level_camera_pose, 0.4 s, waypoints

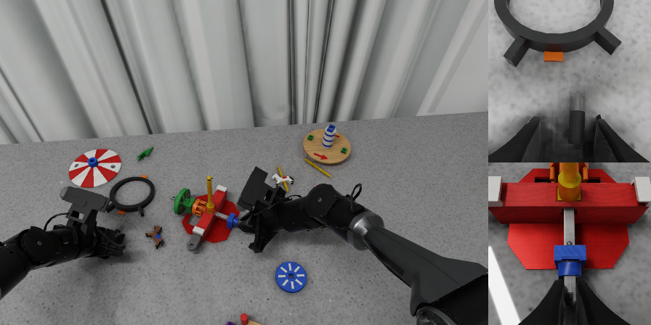R 2 627 384, -62 74 25, 37 0 93, 8. L -278 641 364, 19 80 57, 95 0 -32, 36. Camera 654, 0 75 66, 100 0 0
R501657346438574525537500593008 L430660341519580557595500468036

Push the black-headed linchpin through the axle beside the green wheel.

R501657346437574525537500593004 L432659341521579557594499467035
